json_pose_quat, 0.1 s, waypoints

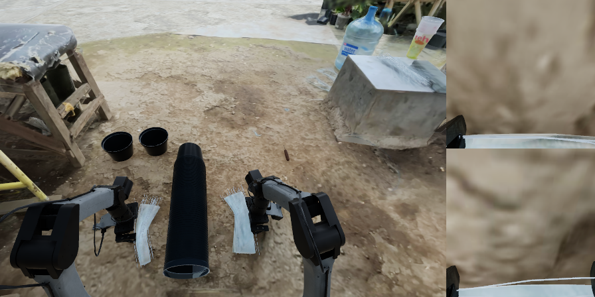R 355 -185 14, 0 7 -100, -100 -9 0, 98. L 317 289 14, 1 -9 -100, 98 20 -1, 97. Camera -73 -35 861, 70 -2 -71, -1 -100 3
{"right": {"position": [0.355, -0.185, 0.014], "rotation": [0.026, -0.736, 0.676, 0.025], "gripper": 0.098}, "left": {"position": [0.317, 0.289, 0.014], "rotation": [0.030, 0.633, 0.773, -0.031], "gripper": 0.097}}

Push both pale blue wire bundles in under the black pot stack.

{"right": {"position": [0.353, -0.141, 0.016], "rotation": [0.038, -0.739, 0.671, 0.044]}, "left": {"position": [0.324, 0.257, 0.017], "rotation": [0.043, 0.625, 0.778, -0.042], "gripper": 0.098}}
